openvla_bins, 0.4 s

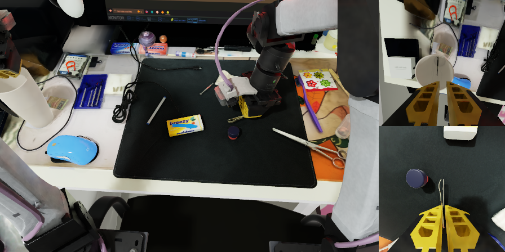R 142 -33 654, -19 67 72, -32 -74 59, 4. L -373 -111 550, 0 40 92, 99 -11 5, 12. Camera 544, -4 -58 -81

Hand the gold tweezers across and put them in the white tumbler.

126 127 128 126 128 129 0 161 126 121 131 166 111 30
